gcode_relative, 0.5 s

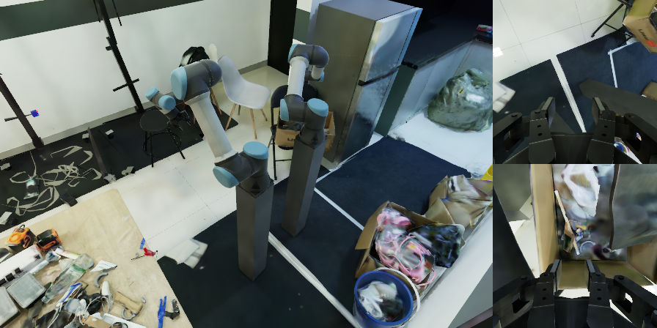R 523 -836 22, 0 0 -100, -56 83 0, 29. L 617 219 231, -24 -44 -87, -41 -76 50, 46. Camera -627 962 1265, 50 -51 -70, -72 -69 0

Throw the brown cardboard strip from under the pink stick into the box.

M2
